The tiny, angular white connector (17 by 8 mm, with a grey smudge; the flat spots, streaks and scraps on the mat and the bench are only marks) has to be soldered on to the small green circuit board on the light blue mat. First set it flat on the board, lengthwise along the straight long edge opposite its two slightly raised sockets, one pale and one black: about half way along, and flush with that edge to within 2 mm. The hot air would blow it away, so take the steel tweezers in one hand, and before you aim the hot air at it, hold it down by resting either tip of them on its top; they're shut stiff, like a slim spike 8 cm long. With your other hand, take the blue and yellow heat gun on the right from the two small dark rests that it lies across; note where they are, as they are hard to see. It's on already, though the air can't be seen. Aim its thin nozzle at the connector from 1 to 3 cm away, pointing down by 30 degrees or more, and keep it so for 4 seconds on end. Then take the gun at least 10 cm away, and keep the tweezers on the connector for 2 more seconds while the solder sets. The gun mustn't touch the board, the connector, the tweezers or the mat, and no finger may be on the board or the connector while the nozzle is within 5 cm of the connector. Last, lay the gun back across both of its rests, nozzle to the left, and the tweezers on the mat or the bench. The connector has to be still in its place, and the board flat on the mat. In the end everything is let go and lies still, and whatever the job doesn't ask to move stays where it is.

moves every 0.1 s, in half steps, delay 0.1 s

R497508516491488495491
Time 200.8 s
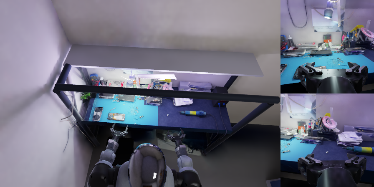C555 R575809384492528596600499509102e591785224 L468805392524524594597500475102e425782233

R495518535483474489491
R504512548482470484486
R506512546482472484490
R502514546483472486486
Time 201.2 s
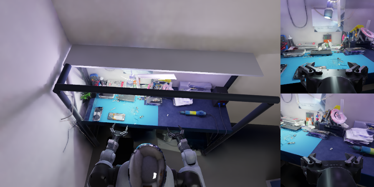C555 R574813391476542587595494529087e604786236 L468805392524524594597500475102e425782233

R502516546483470486490
R502516546481470486486e604472607
R502518546481472486490e601460613
R502518546482470484486
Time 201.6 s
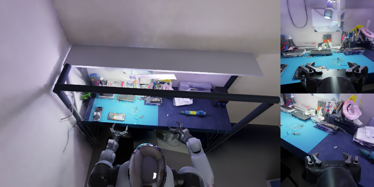C555 R572817400463557574586491550071e622783257 L468805392524524594597500475102e425782233

R502520544480470484490
R506520548480472484486
R506518548481472486490e545448620
R506520548481472486486e533446621
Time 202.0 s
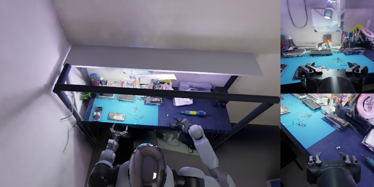C555 R571821407454570555571492570055e633775280 L468805392524524594597500475102e425782233

R509518549480472484490
R504518548481472486486
R501516550481472486490
R503518550481472486486
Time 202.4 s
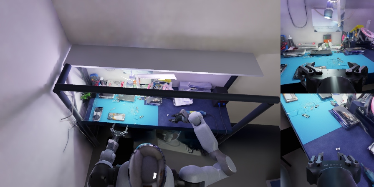C555 R571826415453582533554497584039e634767303 L468805392524524594597500475102e425782233

R500516546483474488490
R505512534489484493494
R503510528496496496500
R504514522
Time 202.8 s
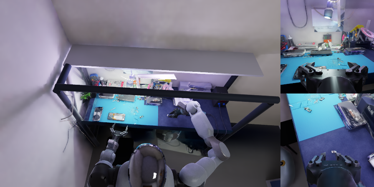C555 R572828422455587520543501590030e629762319 L468805392524524594597500475102e425782233

R498512518
R499510516e495490516
R499508516e497488516
R501508514
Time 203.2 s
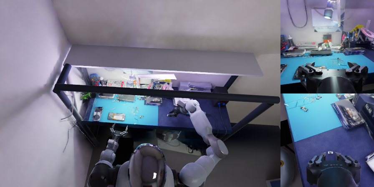C555 R571830425455587520543501590030e627761322 L468805392524524594597500475102e425782233

R499506514
R497506512
R499504508
hold
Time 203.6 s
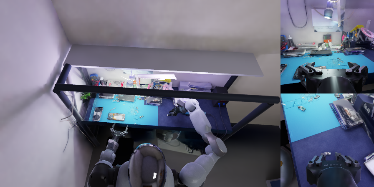C555 R571831427455587520543501590030e626761324 L468805392524524594597500475102e425782233

hold
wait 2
R496504498
R493508495
R491510491500498500500
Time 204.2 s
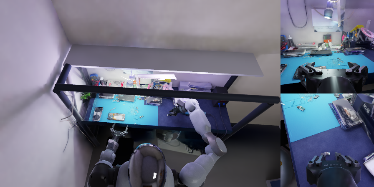C555 R570832427455587521543501590030e626761324 L468805392524524594597500475102e425782233

R491514489
R493514493
R495516492
R495512494
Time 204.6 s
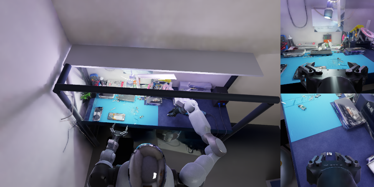C555 R569834426455587520542501591030e626762324 L468805392524524594597500475102e425782233

R498510496
R498508498
R500510498
R500510496
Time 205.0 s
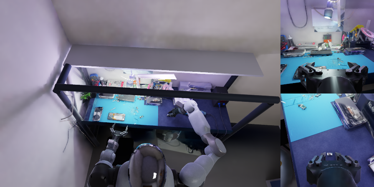C555 R569835427455587520542501591030e626762324 L468805392524524594597500475102e425782233

R500510496
R500510496
R500510496
R500510496
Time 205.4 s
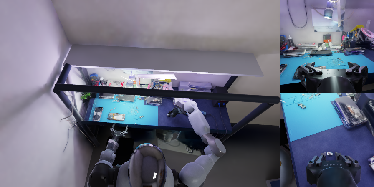C555 R569836426455587520542501591030e625763324 L468805392524524594597500475102e425782233

R500510498e502494504
R500510498e502494504
R500500500
hold
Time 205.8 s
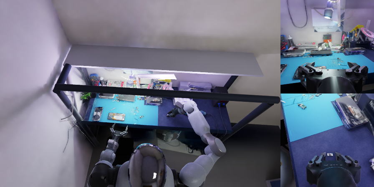C555 R568836427454587520542501591030e626762324 L468805392524524594597500475102e425782233

hold
hold
hold
R498498500
R498498500500500502478
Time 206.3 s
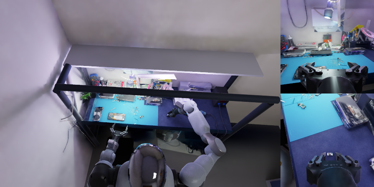C555 R569836427455587520542501591030e626762324 L468805392524524594597500475102e425782233

R500500500502500502478
R500500500500500500485
R500502498500500500493
R500500500500500500494
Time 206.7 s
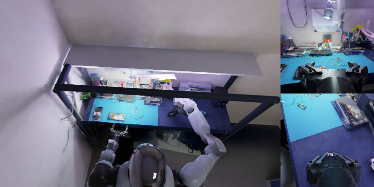C555 R568836427455587520542501591015e626762324 L468805392524524594597500475102e425782233

R500500500500500500494
hold
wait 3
R494482499
R488464497
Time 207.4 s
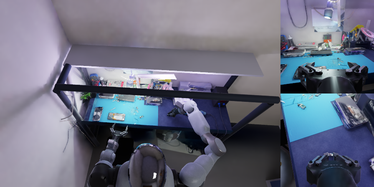C555 R568836426455587520542501591015e626761324 L468805392524524594597500475102e425782233

R462466497502512500490
R438478498502526500490
R430492486500522502490
R444498483500518496490e534372539
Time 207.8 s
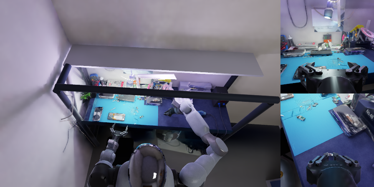C555 R556831425455585526555503584015e628754326 L468805392524524594597500475102e425782233

R451498488501522492490
R440500483499522494490
R436500484499520494490
R430496486500520496490e473466539
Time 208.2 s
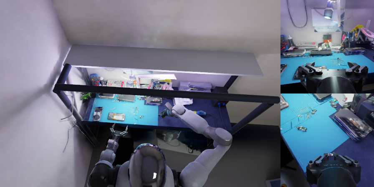C555 R545830424463586534570502571015e630738333 L468805392524524594597500475102e425782233

R426494487500520498490
R427494489502520500490
R424496487500522500490
R422496483498522502490e457508536
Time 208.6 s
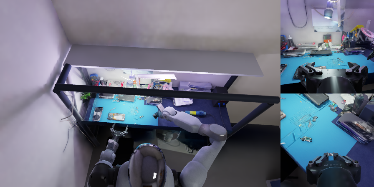C555 R530830422471587541583501556015e622737341 L468805392524524594597500475102e425782233

R422496485500522502490e449498541
R437496492502520498490
R441498491500516500490
R453498492500514500490
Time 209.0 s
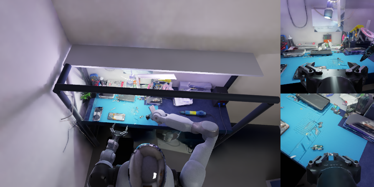C555 R519829421477587544590501544015e614738347 L468805392524524594597500475102e425782233

R465504493500506500490e468480525
R470508497e474468524
R486506503
R486504501
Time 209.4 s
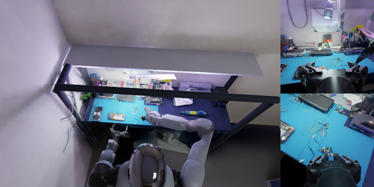C555 R512830419478587545591501542015e608737351 L468805392524524594597500475102e425782233

R488504501
R486506499e481480514
R488508499e481476516
R488504503
